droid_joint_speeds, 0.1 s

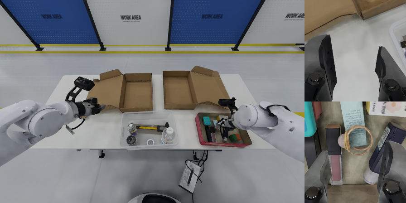R joints -26 -32 14 -87 -9 33 57, 482 -350 77, 29 -3 -96, -6 -100 1, 48. L joints 14 -19 -7 -107 7 14 -34, 520 281 221, 66 -25 -71, -36 -93 0, 40. Camera 214 24 682, 58 2 -82, 1 -100 -1

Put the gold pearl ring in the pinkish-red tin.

[0.39, 0.22, 0.07, -0.36, -0.04, 0.13, 0.52, 0.59, 0.00, 0.00, 0.00, 0.00, 0.00, 0.00, 0.00, 0.66]
